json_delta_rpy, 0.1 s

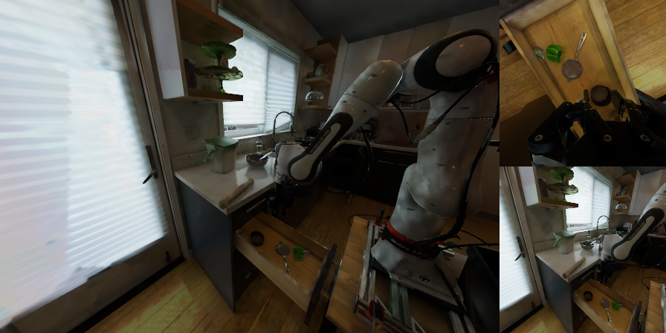R 427 142 -50, -2 11 -99, 45 89 9, 41. Camera 159 659 413, 63 -69 -36, -74 -68 1

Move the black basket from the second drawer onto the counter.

{"arm": {"position": {"x": 4.4, "y": -1.4, "z": -10.3}, "rotation": {"roll": -0.1, "pitch": -0.1, "yaw": -1.8}, "grip": 0.48}}
